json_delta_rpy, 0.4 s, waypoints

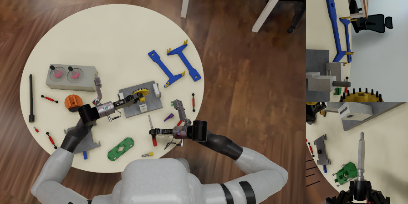R 290 -15 89, 21 71 -68, -10 -67 -73, 22. L 458 34 138, 33 -91 -25, 5 -25 97, 24. Camera 63 -4 1176, 33 -2 -94, -11 -99 -2

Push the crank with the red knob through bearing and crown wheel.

{"right": {"position": {"x": 12.1, "y": 23.3, "z": -15.0}, "rotation": {"roll": 7.4, "pitch": -5.3, "yaw": -0.5}, "grip": 0.00}, "left": {"position": {"x": 0.0, "y": -0.1, "z": 0.0}, "rotation": {"roll": 0.0, "pitch": 0.1, "yaw": 0.0}, "grip": 0.00}}
